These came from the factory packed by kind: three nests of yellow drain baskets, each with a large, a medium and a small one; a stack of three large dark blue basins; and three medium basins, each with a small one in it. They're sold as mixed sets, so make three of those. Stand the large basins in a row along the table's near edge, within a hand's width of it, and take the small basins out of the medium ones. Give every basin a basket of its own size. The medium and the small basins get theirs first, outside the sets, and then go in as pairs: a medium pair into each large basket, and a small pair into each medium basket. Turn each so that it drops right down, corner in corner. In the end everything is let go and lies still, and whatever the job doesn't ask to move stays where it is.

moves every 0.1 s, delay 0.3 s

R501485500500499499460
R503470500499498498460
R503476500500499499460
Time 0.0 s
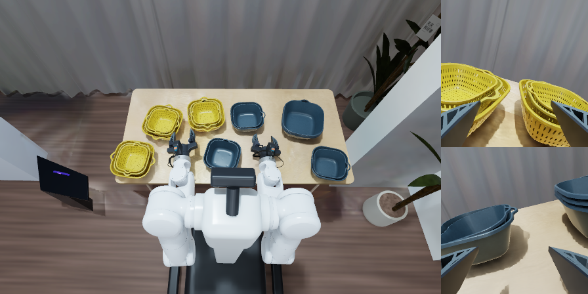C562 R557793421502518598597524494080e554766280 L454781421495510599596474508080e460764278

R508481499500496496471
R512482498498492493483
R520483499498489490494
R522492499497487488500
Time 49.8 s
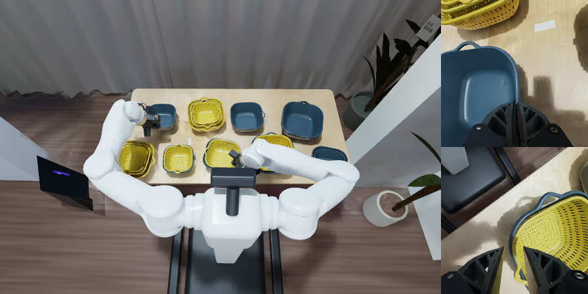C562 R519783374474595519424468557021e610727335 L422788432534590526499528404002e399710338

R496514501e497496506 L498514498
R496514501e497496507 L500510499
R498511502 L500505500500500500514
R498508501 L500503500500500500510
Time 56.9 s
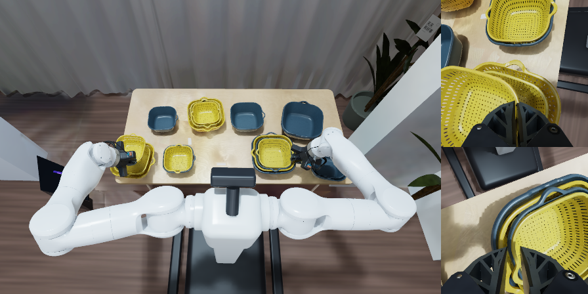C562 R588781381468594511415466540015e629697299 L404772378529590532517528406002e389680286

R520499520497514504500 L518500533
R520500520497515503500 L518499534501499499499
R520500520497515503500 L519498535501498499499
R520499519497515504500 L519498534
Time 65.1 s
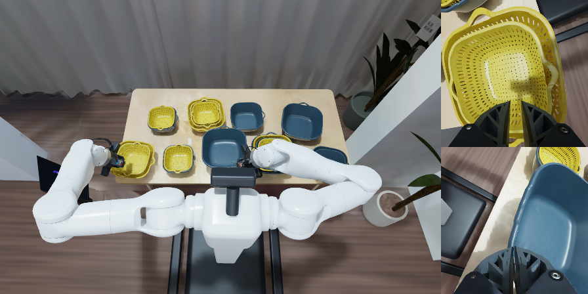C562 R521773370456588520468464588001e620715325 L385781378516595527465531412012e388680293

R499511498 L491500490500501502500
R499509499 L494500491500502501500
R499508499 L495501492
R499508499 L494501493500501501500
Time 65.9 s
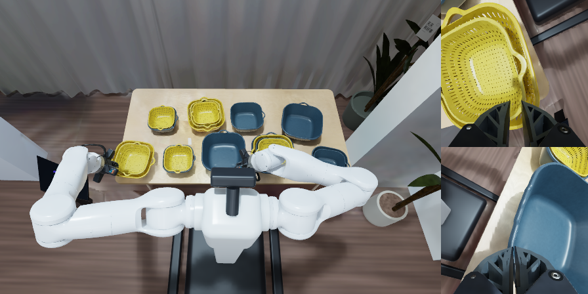C562 R520782370456588520468464588001e619718325 L379781371514595527457531415012e389676290

hold
hold
hold
L500510502
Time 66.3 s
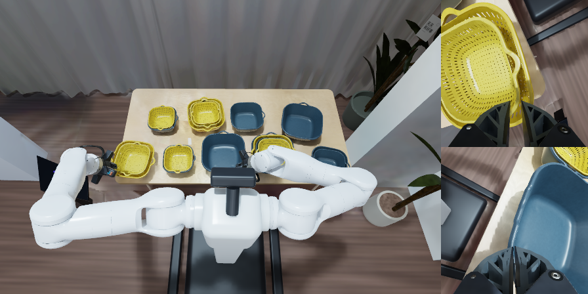C562 R520783370456588519468465588001e619719325 L378781370514595527456530415012e389676290

L502520504499500501500
L504522505
L505519505
L502514504
L503510502
R500501501502500502499 L501505501500500500488
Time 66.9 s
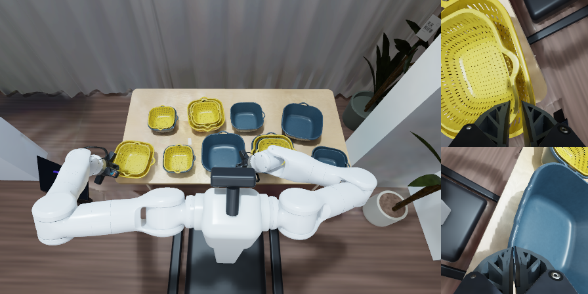C562 R520783370456588519468465588001e619719325 L378787371513596526456529415012e388679292

R499503503504501505499 L501503500500500500488
R500510501502501503499
R500515499
R500513499 L501486500
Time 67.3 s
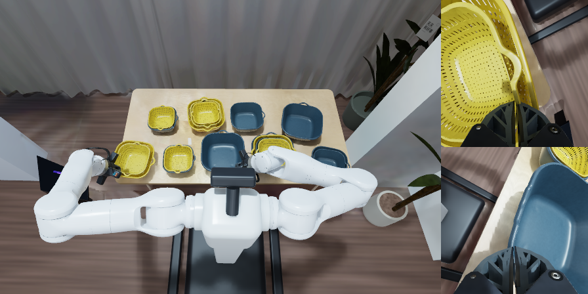C562 R519784371454586522469461587001e619719324 L379790372513596526456529415002e388681293

R500508499 L501471500
R499504501 L498472503
R499502501500500501514 L502472504
R500501500500500501511 L508467505
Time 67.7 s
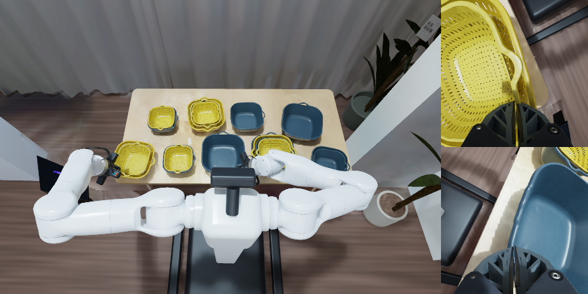C562 R520788370453586523470461587001e620720322 L379787371514596525456529415002e388680293

R500501500500500500507 L508464507
R506492499 L515471510501499500498
R511484497 L524478513
R517482498501502500500 L531486516e501495504
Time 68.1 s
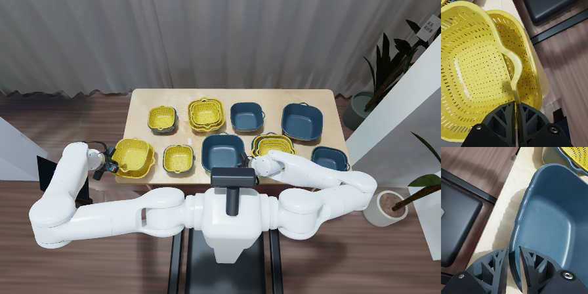C562 R519789370453585522470461587012e620720322 L381775372513596525456529415002e390675289

R521485498 L533492516501499500498e499498507
R524490498501503500500 L533498513
R525493500500504499500 L536500514
R525497498499504499500 L536500516500500499498
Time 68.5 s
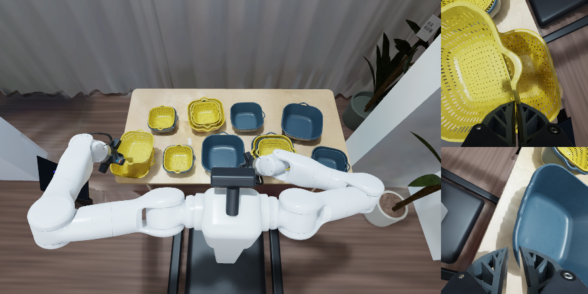C562 R525784368454586522470461587012e623716318 L390768377512596527458529414002e390673289

R526498499500504500500 L537500516
R526499499500504499500 L537500516500500498498
R527499499500504499500 L537500516
R526498499500504500500 L537500516501500499498
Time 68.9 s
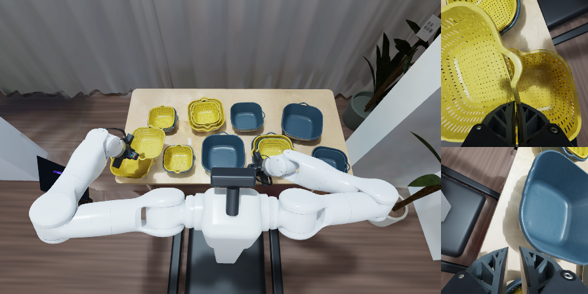C562 R535782367455586524475462589012e627708309 L403767382511596526459528413002e389676292

R527499499499504499500 L536500516
R526499499499504499500 L537500515500500499498
R527500500500504499500 L537499516
R527500500500504499500 L538499517501500499498
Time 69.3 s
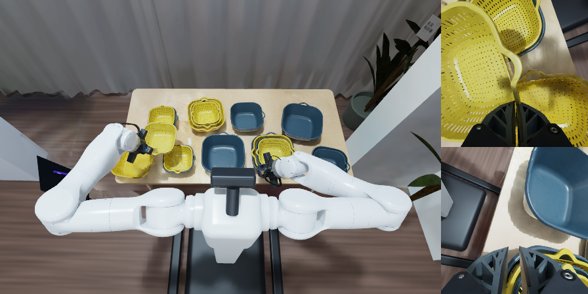C562 R545782366458587525479463591012e628699300 L417768388511596527461529412002e387685298

R527500498499505499500 L537498518
R527500499499505499500 L539498517501500498498
R527500499500504499500 L538498518
R527500499500504499500 L538498517
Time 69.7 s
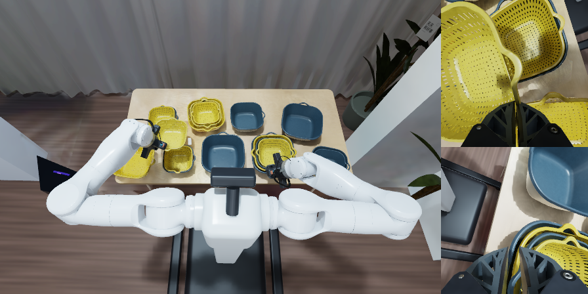C562 R556781365460588527483465592012e628692293 L430768393510596526463528411002e387697308

R527500498499505499500 L537498517501500499498
R527500499499505499500e496481491 L537498517
R527499499500504499500e495481492 L537497517501500498498
R528500499500504498500 L537497517501499498498
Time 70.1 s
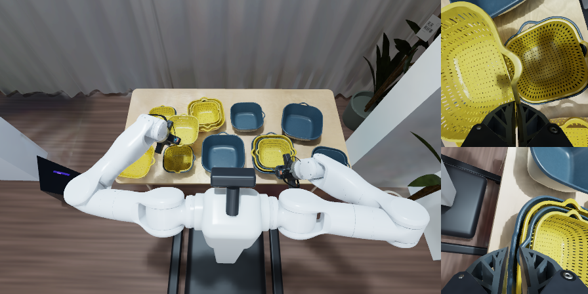C562 R566781364463589528488466593012e627686287 L443768399510596527464528411002e390710319

R528500499499504499500 L536498517
R527500499499504499500 L536498516e517500533
R528500499499505499500 L536498516500500500498e517494533
R527499498500504499500 L533496517501499500498
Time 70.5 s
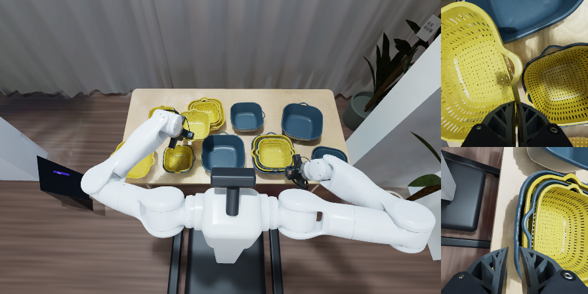C562 R577781363466589529493467594012e625680283 L457768405510596527466529411002e397718331

R528499498500504499500 L535496517
R527499499499504499500 L535498516500499500498
R527499499499504499500 L535498516e523489530
R527499499500504499500 L536497516e522484528
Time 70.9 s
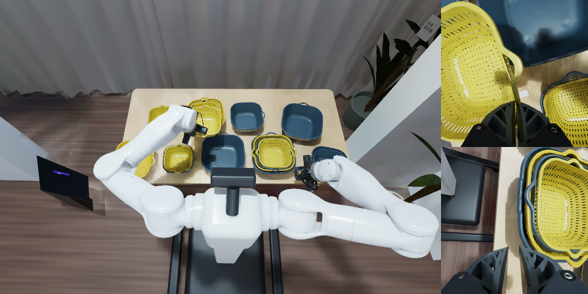C562 R588781362468590530498468595012e624677280 L471768410510596528467529410002e405718343

R528500499500505499500 L532495518501500501498
R528499499500505499500 L534496517501499500498
R527499499500504499500 L535498515
R527499499499504499500 L535498515e527486522
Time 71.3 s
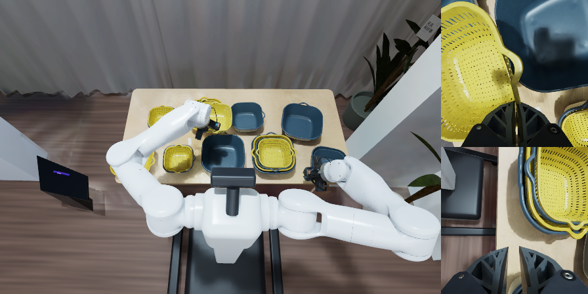C562 R598781361471591530503470595012e623674278 L484769416509596527468529410002e415716354

R527499498499504499500e498493502 L535498515500499500498e528482521
R528499498500504499500e498492502 L532496517
R528499498500504498500 L534496516
R528499499500505499500 L535498515501499500498
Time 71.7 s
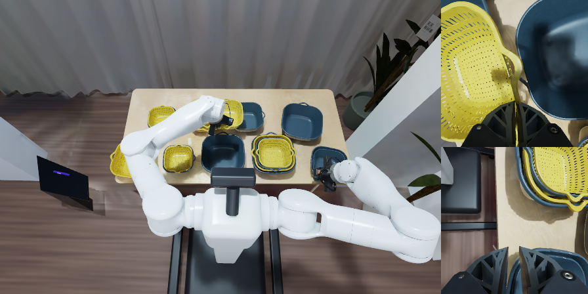C562 R609781360474592530508471595012e622673277 L498769421509596527470529409002e427714362

R525499499499504499500 L533499514e531488513
R517500499 L522499508e520486509
R514499500500502500500 L514500509
R517499500500503500500 L514504509500499500498
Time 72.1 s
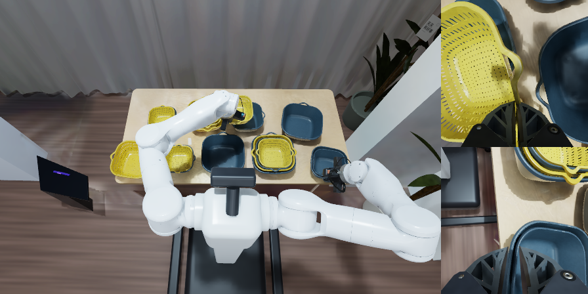C562 R620780359477592531513471595012e621671278 L511769427509596528471529409002e439711367

R518499499500503499500 L516506506
R513500499 L514506504
R511500499500502500500 L511505503
R509500499 L509504502e508494502
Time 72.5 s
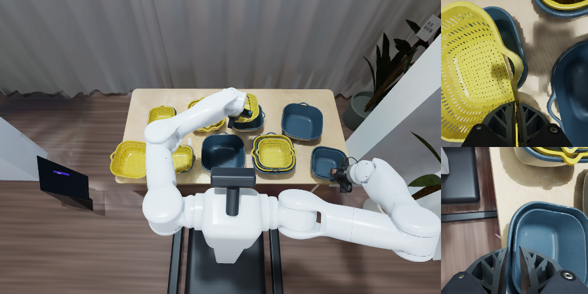C562 R627780359479593531516472595012e622672278 L519770431508595529472530409002e447708370

R508500499 L508503502e507493502
R507500499500501500500 L506500504
R507500499 L507500504
R507500500500501500500 L508501503
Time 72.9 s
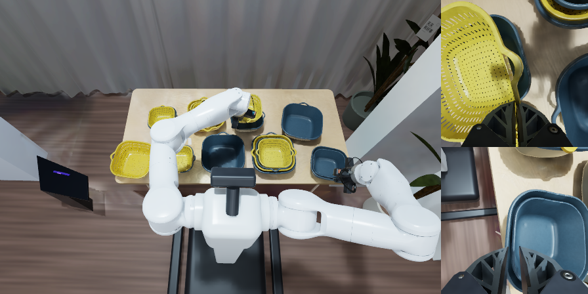C562 R631780358480593531518472594012e622672278 L522772432508596528472529409002e452708370

R505500500 L505501501
L503500499
hold
hold
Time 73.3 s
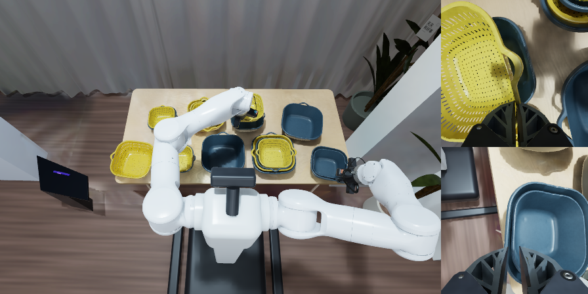C562 R634780358481593531519473594012e622672279 L524772433508596529472530409002e455708370

L502513499499499500498
L502526499
L502534497498499501498
L501534497498499501498
L502527498
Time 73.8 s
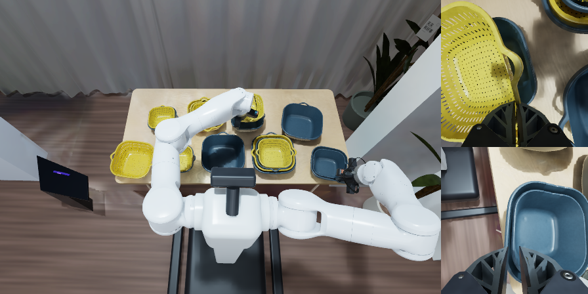C562 R634780358480593531519473594012e622672279 L525775433508595529473530408002e456709370

L500521498
L500514499
L500510500
L501505500500500501514
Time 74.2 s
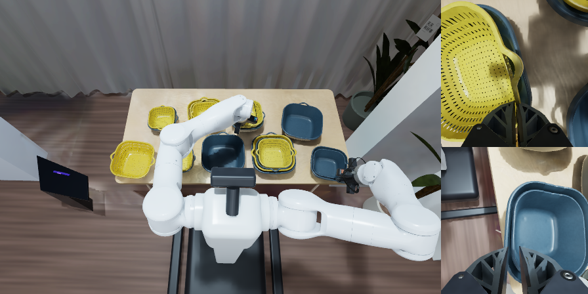C562 R634780358480593531519472594012e622672279 L525787432507596527473528408002e458715369

L501502500500500501510
L498488495500500500506
L494476491
L483476489500500498506
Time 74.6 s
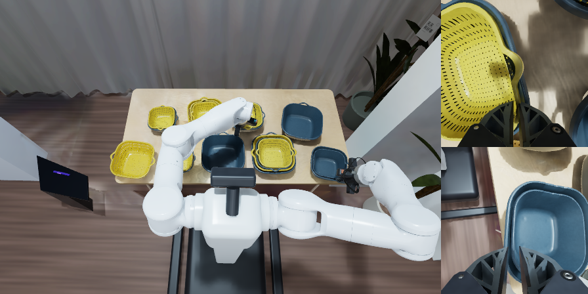C562 R634780358480593531519472594012e622672279 L525791432506596527473528408009e458716368

L475482486500500497506
L467491485499499497500
L467495485499500497500
L466499484499500497500
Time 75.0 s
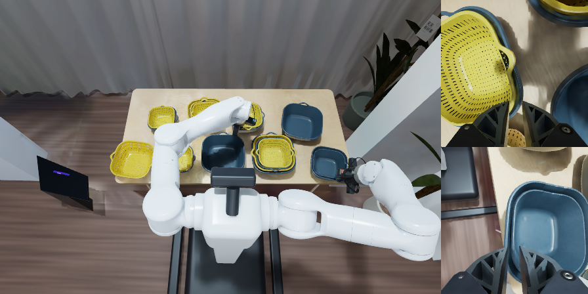C562 R634780358480593531519472594012e622672279 L520783427508596526474528408017e449714368

L467501483499500496500
L466501483499499496500
L466501484499499497500
L467500484499500497500
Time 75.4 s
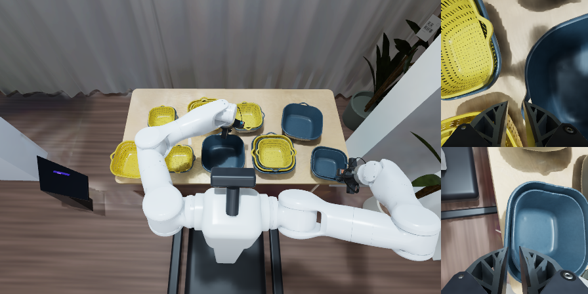C562 R634780358480593531519472594012e622672279 L509782422512596525474528407017e434714365

L467500484499500497500
L466500484499499497500
L466501483499499496500
L466501483499499496500
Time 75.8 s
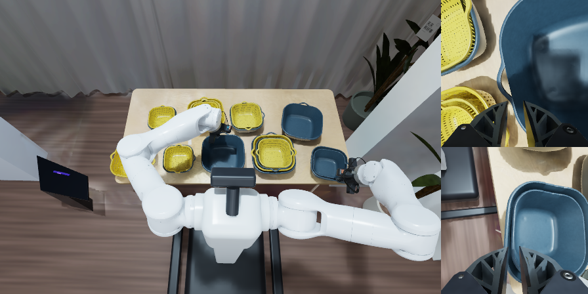C562 R634780358480593531519472594012e622672279 L496782416517596524475528407017e420715357

L465501483
L466500483499500497500
L467500483499500496500e476498467
L465501484499499497500
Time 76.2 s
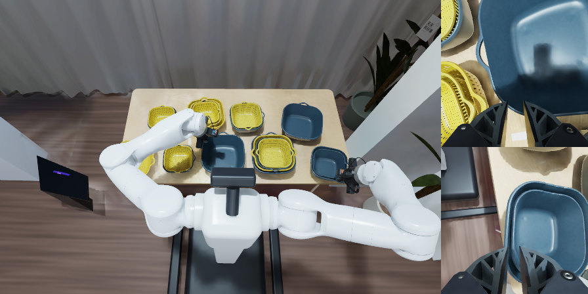C562 R634780358480593531519472594012e622672279 L482782410521595523477528407017e407714347

L466502482499499498500
L465501483499499498500
L466500483499499497500
L465500484499499497500
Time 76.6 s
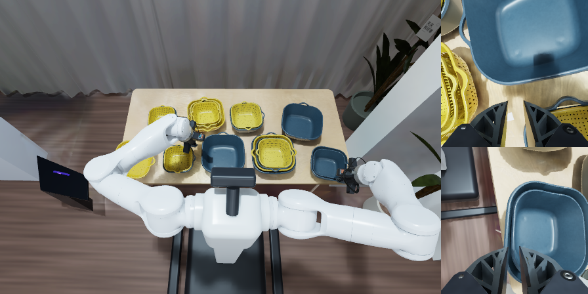C562 R634780358480593531519472594012e622672279 L470782403526594522478528407017e397712334

L465500483499499497500
L465500483
L465501483499499498500
L466500483499499497500
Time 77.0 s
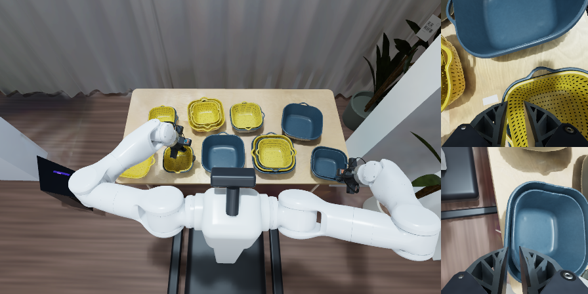C562 R634780358480593531519472594012e622672279 L457782397531593520479528406017e391707322

L464501484499498497500
L464501483499499498500
L464501483499499498500
L465501483499498497500
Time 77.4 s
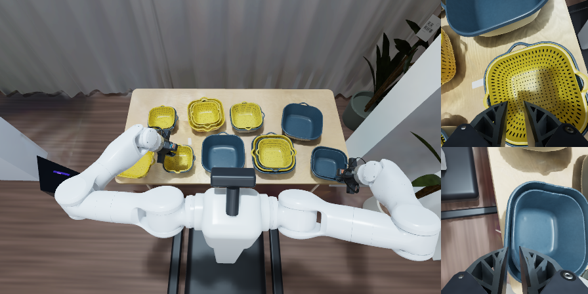C562 R634780358480593531519472594012e622672279 L444781391535591520480528406017e387700311

L464501483499498498500
L464501483499499498500
L465500483499499497500
L465501483498498497500
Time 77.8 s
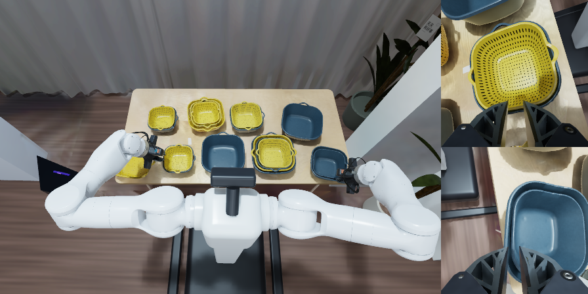C562 R634780358480593531519472594012e622672279 L431782385539590519481528406017e386693302

L465501483498498498500
L466501483499499498500
L466500483499499497500
L465500483499499497500e502489498
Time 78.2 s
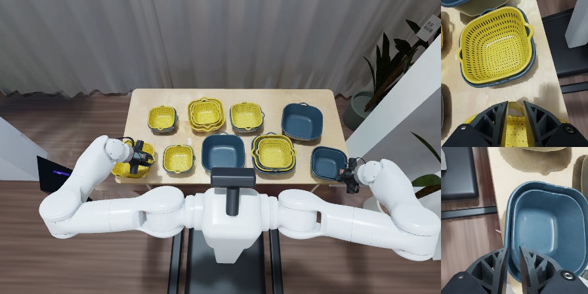C562 R634780358480593531519472594012e622672279 L418782379544588518483528405017e386689297

L465501483499499498500e501490500
L465503481498499498500
L469502483
L479501490499499499500
